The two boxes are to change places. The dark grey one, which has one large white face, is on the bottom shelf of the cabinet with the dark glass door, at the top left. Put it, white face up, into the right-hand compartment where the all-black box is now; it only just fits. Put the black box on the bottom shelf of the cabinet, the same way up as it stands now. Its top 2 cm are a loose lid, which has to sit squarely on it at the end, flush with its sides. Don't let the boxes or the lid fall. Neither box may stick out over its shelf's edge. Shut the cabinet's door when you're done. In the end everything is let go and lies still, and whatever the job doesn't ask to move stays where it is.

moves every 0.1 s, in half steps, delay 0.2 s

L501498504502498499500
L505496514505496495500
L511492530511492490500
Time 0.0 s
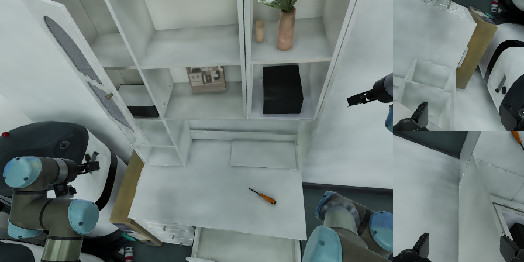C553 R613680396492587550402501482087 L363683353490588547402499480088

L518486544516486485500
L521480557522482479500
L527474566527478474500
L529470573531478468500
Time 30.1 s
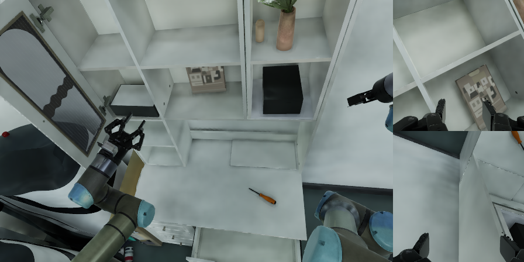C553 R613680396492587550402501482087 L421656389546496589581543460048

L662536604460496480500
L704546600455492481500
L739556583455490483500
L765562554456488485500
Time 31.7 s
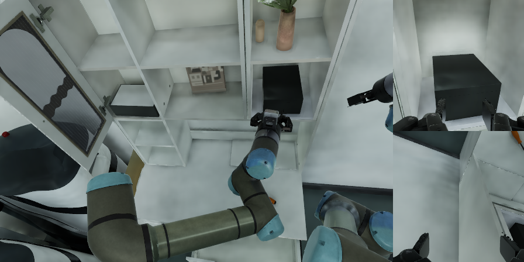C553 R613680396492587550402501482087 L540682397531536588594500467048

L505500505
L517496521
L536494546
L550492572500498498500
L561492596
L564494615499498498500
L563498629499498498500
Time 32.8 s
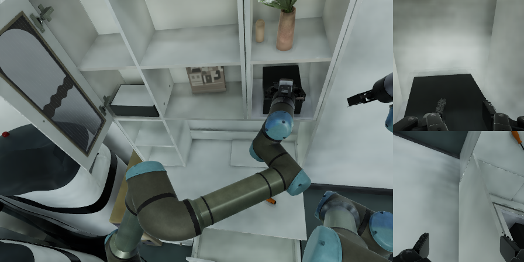C553 R613680396492587550402501482087 L559680433531535588595497468048

L504524631
L496526616502498499500
L488524596
L488522571502500499500
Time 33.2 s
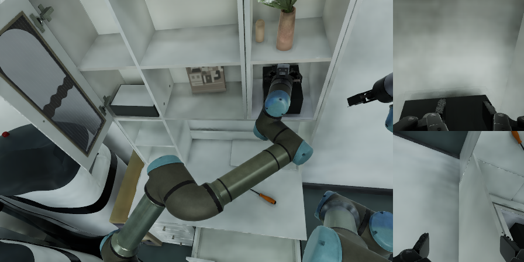C553 R613680396492587550402501482087 L561683457531533589595496469048

L489514543
L495508519
L499502506
hold
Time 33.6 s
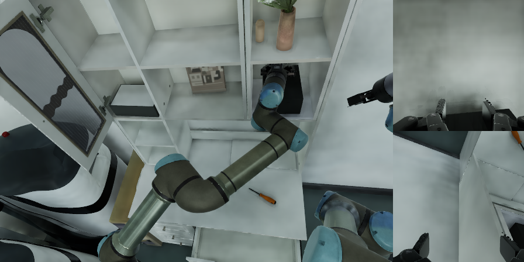C553 R613680396492587550402501482087 L559686467531532590595495469048

hold
hold
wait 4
L499500504498500500460
L499502504498500500460
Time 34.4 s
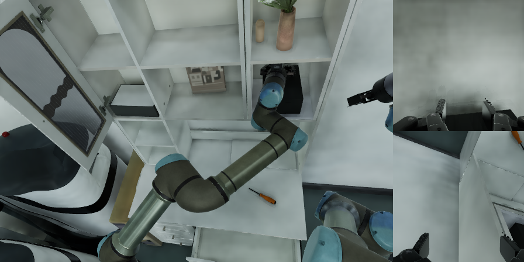C553 R613680396492587550402501482087 L560686467531532590595495469048

L500502506498500500460
L501502504500500500468
L500502506498500500483
L501502504498500500492
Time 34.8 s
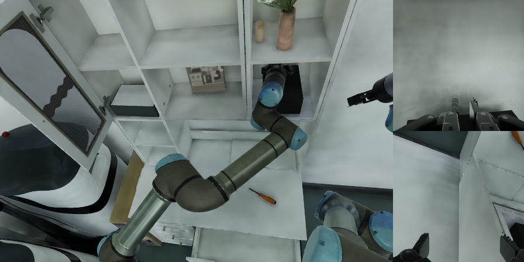C553 R613680396492587550402501482087 L560686468531533589595495469007

L501502504
L501502504
L500502506
L500502506498500501500
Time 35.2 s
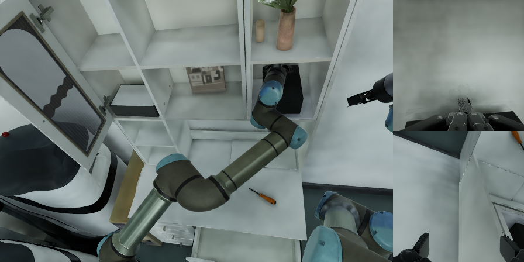C553 R613680396492587550402501482087 L560687469531534589595495469000

L503502505
L501500504
L501502504
L501502504498500500500
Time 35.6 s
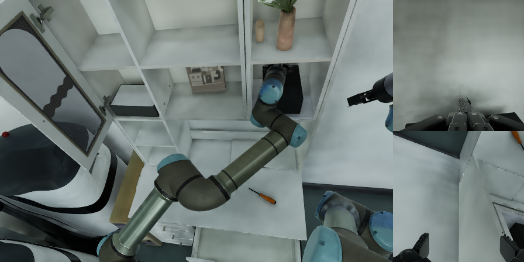C553 R613680396492587550402501482087 L560687470531535589595495469000

L501502504
L500500506
L500502506498498500500
L502502507
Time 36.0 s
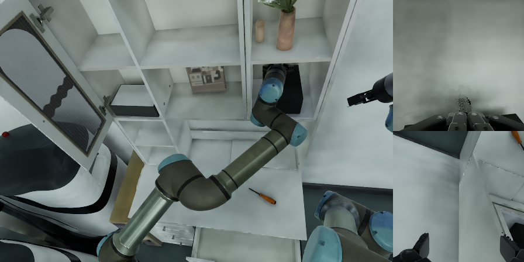C553 R613680396492587550402501482087 L560687471531536588595495469000

L501502504
L501502504
L501502504498500501500
L500502506
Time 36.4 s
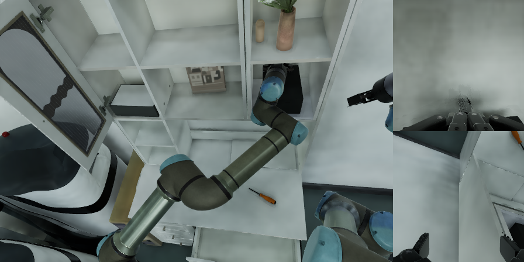C553 R613680396492587550402501482087 L560688472530536588595494470000

L501502504
L499502504
L501502502
hold
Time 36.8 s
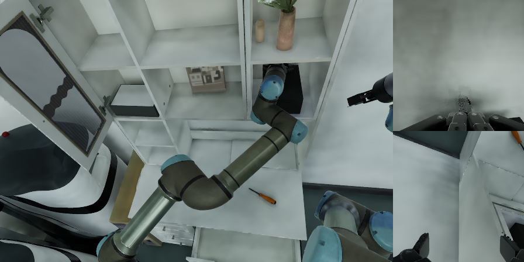C553 R613680396492587550402501482087 L561688472530537588595494470000

L501502504
L501502504
L501502504
L500502502
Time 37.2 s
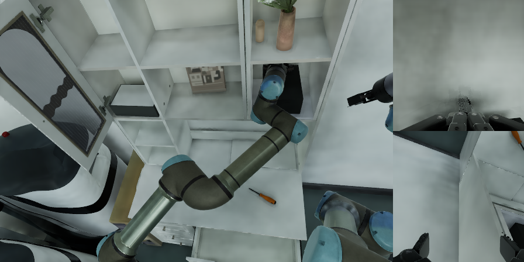C553 R613680396492587550402501482087 L561688473530537588595494470000

L499502504
hold
L501502502
hold
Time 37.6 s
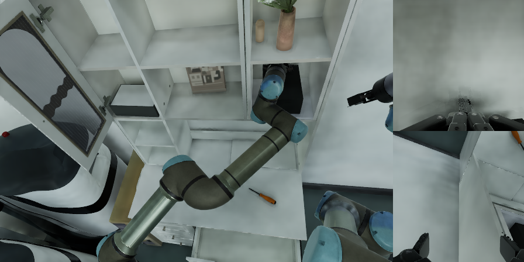C553 R613680396492587550402501482087 L561688474530537588595494470000

L500504500
hold
hold
L500496500
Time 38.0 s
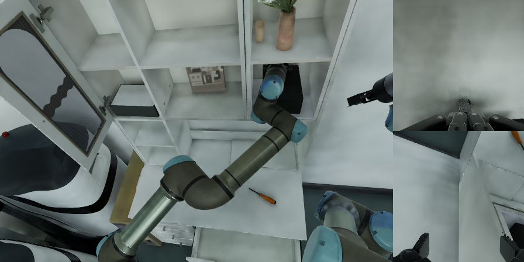C553 R613680396492587550402501482087 L561690474530538588595495470000

L500498500
hold
L500504500
L500504500
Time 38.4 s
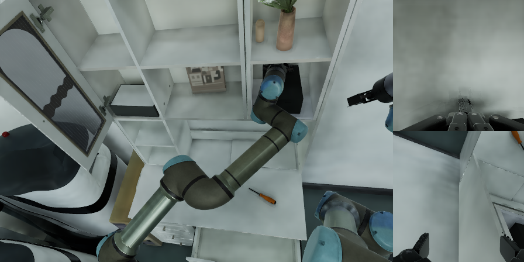C553 R613680396492587550402501482087 L561689474530537588595494470000

L500506500
hold
hold
L498502500
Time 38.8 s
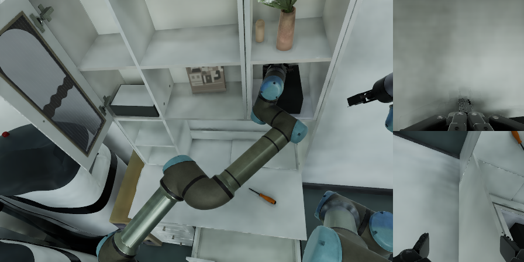C553 R613680396492587550402501482087 L561690474530537588595494470000

hold
L500502500
L500504500
L500506500
